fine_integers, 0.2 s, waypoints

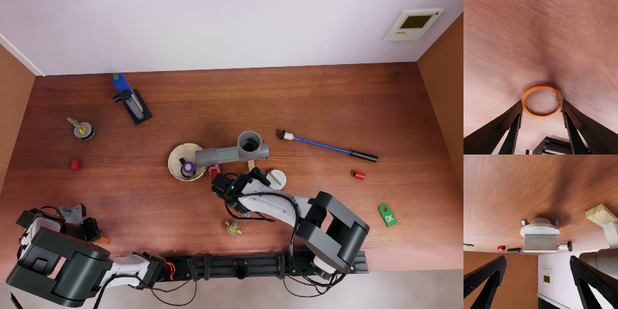R 245 -112 75, 44 -54 -71, 77 64 0, 79. L 107 476 13, -1 0 -100, 44 -90 0, 53. Camera 37 15 903, 35 0 -94, -4 -100 -1
24471,-11184,7502,10236,21777,-4245,7946,10653,47608,1335,30581,7133,-111,5327

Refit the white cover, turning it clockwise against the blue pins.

24730,-11418,7272,10169,21782,-4230,8026,10712,47460,994,30580,6975,44,4716
